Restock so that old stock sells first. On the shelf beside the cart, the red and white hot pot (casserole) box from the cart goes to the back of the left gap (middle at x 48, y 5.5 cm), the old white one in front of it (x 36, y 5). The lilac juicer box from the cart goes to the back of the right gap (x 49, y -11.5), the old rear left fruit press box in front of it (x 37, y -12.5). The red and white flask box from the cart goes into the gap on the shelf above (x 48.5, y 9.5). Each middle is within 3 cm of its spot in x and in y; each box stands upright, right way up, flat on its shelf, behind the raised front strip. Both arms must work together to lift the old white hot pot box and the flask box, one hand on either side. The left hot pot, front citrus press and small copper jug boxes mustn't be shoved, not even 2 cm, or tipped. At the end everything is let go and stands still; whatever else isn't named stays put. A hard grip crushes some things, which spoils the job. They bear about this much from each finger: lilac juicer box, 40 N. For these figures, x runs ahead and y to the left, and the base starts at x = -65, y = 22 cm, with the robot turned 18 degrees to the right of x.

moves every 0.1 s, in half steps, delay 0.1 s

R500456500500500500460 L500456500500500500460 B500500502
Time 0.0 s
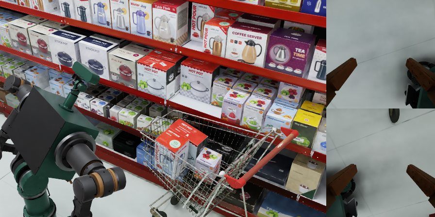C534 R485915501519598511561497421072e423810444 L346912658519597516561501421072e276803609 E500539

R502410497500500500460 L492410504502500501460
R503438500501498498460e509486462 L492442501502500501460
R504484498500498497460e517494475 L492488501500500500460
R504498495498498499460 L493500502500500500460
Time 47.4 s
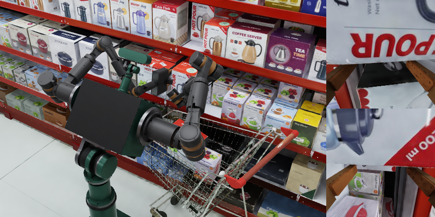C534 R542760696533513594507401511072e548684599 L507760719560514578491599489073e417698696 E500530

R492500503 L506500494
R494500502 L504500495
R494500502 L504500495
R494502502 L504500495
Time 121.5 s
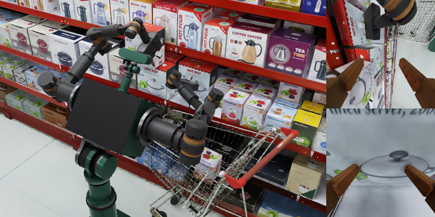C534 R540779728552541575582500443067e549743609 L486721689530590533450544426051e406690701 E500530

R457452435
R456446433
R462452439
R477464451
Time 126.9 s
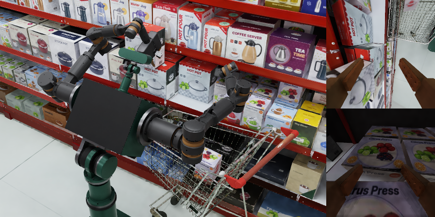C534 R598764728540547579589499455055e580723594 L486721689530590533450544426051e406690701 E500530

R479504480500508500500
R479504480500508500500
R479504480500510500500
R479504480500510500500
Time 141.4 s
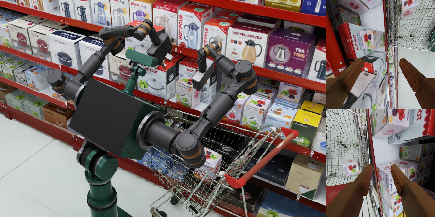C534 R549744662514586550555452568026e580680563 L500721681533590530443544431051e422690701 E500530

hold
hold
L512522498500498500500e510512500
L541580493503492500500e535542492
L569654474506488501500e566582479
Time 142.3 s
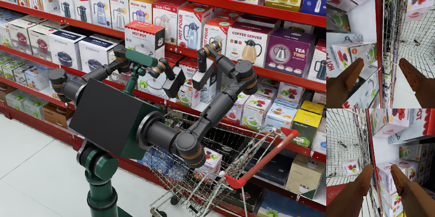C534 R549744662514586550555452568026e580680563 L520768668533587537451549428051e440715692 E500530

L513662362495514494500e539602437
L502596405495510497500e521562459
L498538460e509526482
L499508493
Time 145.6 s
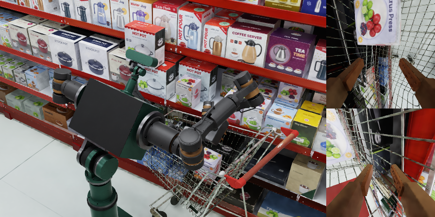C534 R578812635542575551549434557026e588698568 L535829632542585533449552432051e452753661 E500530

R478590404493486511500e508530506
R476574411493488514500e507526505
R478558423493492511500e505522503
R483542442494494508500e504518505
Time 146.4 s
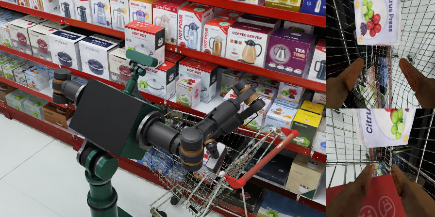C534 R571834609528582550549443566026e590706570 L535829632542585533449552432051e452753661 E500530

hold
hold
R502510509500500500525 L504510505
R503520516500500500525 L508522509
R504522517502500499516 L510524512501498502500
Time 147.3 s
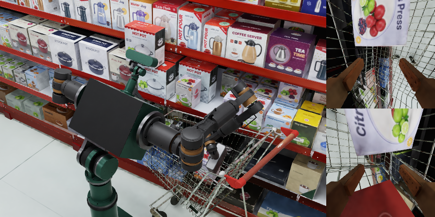C534 R572840614527582550549443566050e589711572 L539835636542584534450553432051e451756659 E500530

R503516510 L505516506
R502518512 L506518508
R503516510 L505518509
R503514510 L504516507
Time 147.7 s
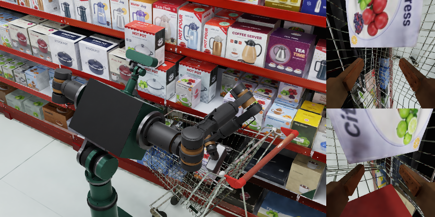C534 R573844617527582550550443566050e588714573 L540839638542584534450553432051e451758658 E500530

R503514510 L504514507
R502514509 L502512506
R502512506 L504512505
R502510506 L504512505
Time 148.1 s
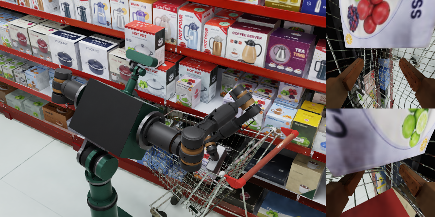C534 R573846618527582550550443566050e588717574 L541841639542584534450553432051e451759657 E500530

R502508506 L501510504
R500504503 L500506503
R497502503 L504504499
R495502504 L507502496
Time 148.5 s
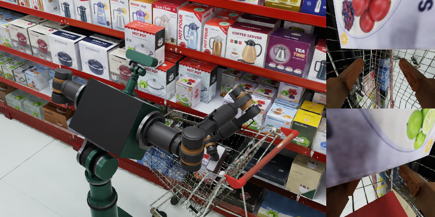C534 R573848619527582550549443566050e588718575 L542843640542584534450553432051e451760656 E500530

R494502505 L506502495
R494500505 L505502496
R495500504 L505502496
R497500503 L503502497
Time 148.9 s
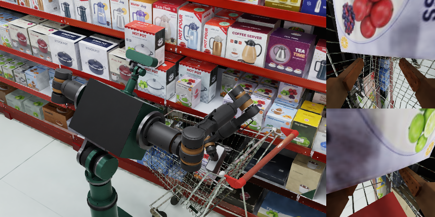C534 R573848620528582550549443566050e587718576 L543843640542584534450553432051e451761654 E500530

R495500504 L503502497
R495500504 L505502496
R495500504 L505500496
R495500504 L505500496
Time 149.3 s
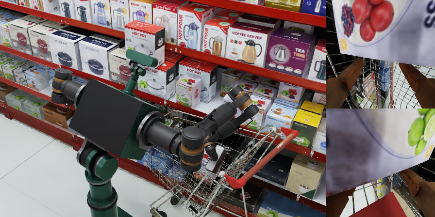C534 R573848620528582549549443566050e587718576 L544844640542584534449553432051e451761653 E500530

R494500502 L505500496
R494500502 L503502495
R495500504 L503502495
R495500504 L505500496
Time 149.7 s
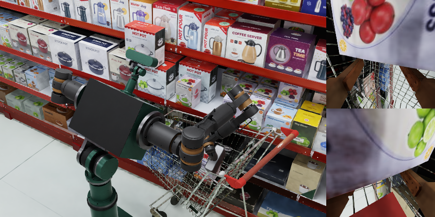C534 R572848620529582549549443566050e586719577 L544844639541585535449552431051e451761651 E500530

R493500504 L505500496
R493498504 L503500495
R494498505 L503502495
R495500504 L502500496
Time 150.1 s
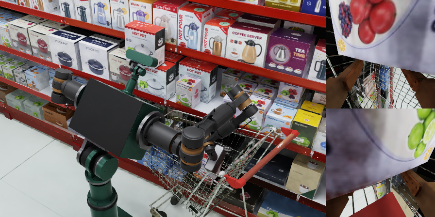C534 R573848620529582549549443566050e586719577 L545844640540584536449553432051e451761649 E500530

R496500501
R496500501
R495500504
R495500504
R496500501
R494500502
R495500504
R495500504 L502500496
R493500504 L505500493
R494454499 L504454492
R498408494 L501408489
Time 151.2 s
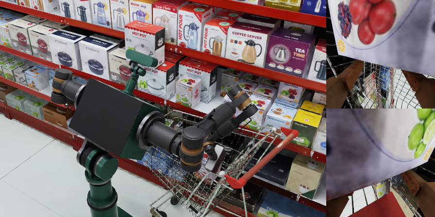C534 R573848621530582549549443566050e586719577 L545844640540584536449553432051e451761648 E500530

R498396504502500499500 L502396499499500496500
R490406510499500498500 L495406504496500495500
R481400521496500498500 L487402516495500497500
R476392530496500498500 L482396525493500495500
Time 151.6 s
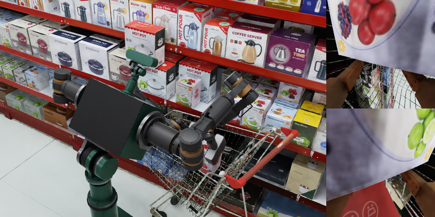C534 R571827619530583546549445568050e581696574 L543824639540585534449551431051e453750660 E500530

R472388536496498498500 L480394532493500495500
R472388536496500498500 L479394531492500496500
R474388537495500497500 L479392531492500496500
R472390536495500497500 L479392531493500495500
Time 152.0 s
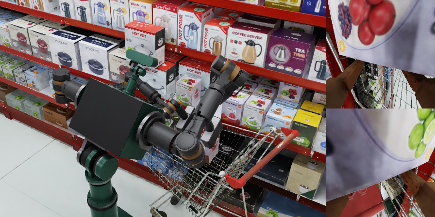C534 R565805625531585542548448571050e567674570 L538803645541586529450548428051e451740674 E500530

R475388539497500497500 L480394532493500495500
R476390540499502498500 L481396531493500495500
R483400545 L489402537495500497500
R490408547501502502500 L496408542
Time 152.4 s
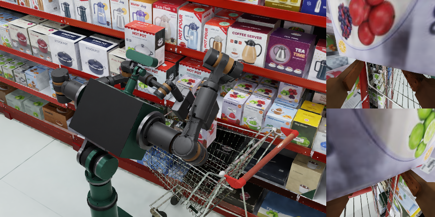C534 R561782632533586538546450573050e559661561 L533782652543587525451546426051e446729685 E500530

R496406555 L504406549497502497500
R500404562501504502500 L509402555
R501410561 L510408556
R499418558 L508414550
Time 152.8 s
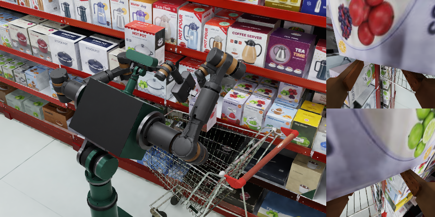C534 R561765642534586537547450573050e561660557 L534765662544587523450545426051e443721690 E500530

R497454534 L506450526
R496486511 L504482505
R497498503 L502498496
R494500502 L502498496
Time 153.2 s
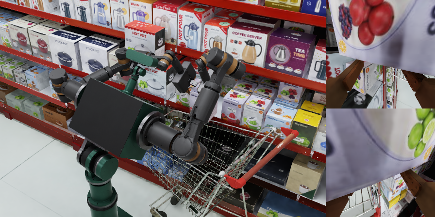C534 R562754649534586538547450572050e561660558 L534755669544586524450546426051e441715691 E500530

R494500502 L502498496
R495498504 L502498496
R495498504 L501498494
R496500501 L502498496
R496500501 L502498496
R494500502 L500498497
R499504514 L505502506
R503506523 L508506516
R504508527 L509508521
R504510527 L511508522500500500500
R504510527 L511508522
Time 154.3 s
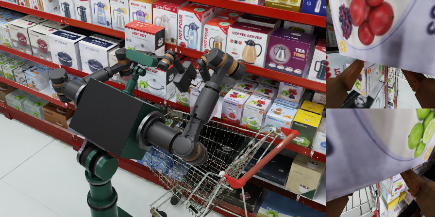C534 R563756653534586538547450572050e561663561 L536756673544586524450546427051e441716692 E500530

R503510526 L509508521
R503510526 L509508521
R504510527 L508508522
R501506517 L505504512
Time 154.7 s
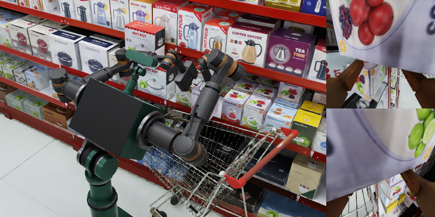C534 R565758658534586538547450572050e562666565 L538758679544586525450546427051e440718693 E500530

R501504517 L507504512
R506504523 L512504518
R507506528 L514506520
R506508526 L514506520
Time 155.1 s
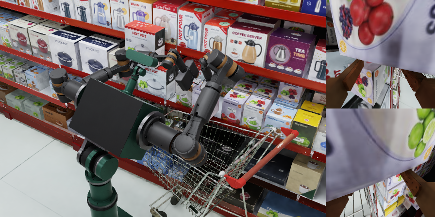C534 R567759663534586538547450572050e562669568 L539759683544586524450546427051e440719693 E500530

R506508526 L514506520
R509508526 L514506520
R509508526 L514506520
R505506522 L511506517
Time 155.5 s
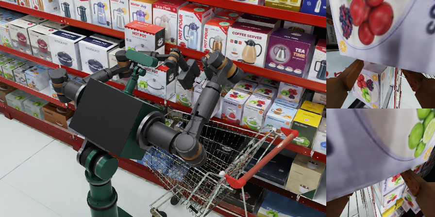C534 R569760667534586538547450572050e563672571 L542760687544586525450546427051e440719693 E500530

R505504522 L513504515
R508504525 L515502519
R510504525 L517502520
R510504525 L517504517
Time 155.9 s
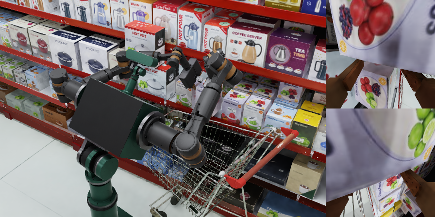C534 R572761673534586538548449572050e563677575 L545762693544586524450546427051e441720692 E500530

R510504525 L517504517
R510506525 L518504519
R510506525 L517504517
R507502521 L513502513
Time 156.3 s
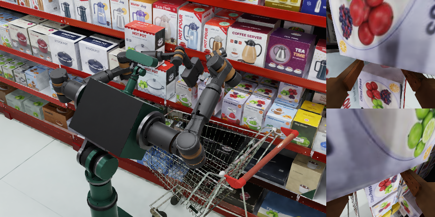C534 R576762678534586538548449572050e563681578 L548763698544586524450546427051e443721690 E500530

R503508513 L509506505
R500512510 L507510502
R498520504 L504520499
R497526503 L502526496
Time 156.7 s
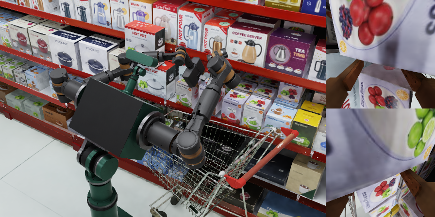C534 R577764680534586538548449572050e563684580 L549765700544586525450546426051e444722688 E500530

R496530501 L501528494
R496528501 L502528496
R496524501 L502524496
R497518503 L502518496
